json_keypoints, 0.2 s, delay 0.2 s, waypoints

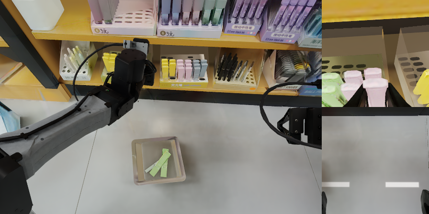R 275 -317 309, 49 2 -87, 2 -100 -1, 98. L 520 74 230, 94 -5 -35, -6 -100 -1, 21. Camera 74 -18 678, 53 4 -85, 7 -100 0
{"right": {"points": [216.9, -318.8, 413.9, 273.9, -257.8, 309.3, 276.6, -375.9, 308.7]}, "left": {"points": [407.2, 79.5, 271.4, 518.4, 53.4, 229.3, 520.7, 93.8, 229.9]}}

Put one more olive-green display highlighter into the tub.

{"right": {"points": [216.9, -318.7, 413.9, 273.8, -257.7, 309.4, 276.6, -375.8, 308.7]}, "left": {"points": [400.8, 83.6, 285.4, 513.7, 62.3, 247.5, 515.4, 92.4, 247.7]}}
